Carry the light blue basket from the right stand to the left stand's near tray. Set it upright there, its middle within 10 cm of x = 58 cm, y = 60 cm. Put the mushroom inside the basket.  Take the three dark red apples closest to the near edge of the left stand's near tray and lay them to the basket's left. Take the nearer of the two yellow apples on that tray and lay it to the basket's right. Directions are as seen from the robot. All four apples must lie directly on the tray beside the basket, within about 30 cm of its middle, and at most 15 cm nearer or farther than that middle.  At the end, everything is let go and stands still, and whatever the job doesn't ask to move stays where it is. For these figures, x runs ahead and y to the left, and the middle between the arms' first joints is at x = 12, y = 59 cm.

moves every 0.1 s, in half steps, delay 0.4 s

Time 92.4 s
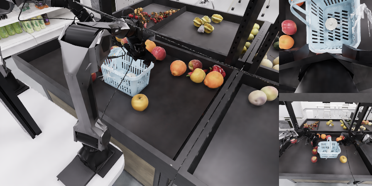C545 R503620421518590539420490559062 L454617463552585501443536426079

done
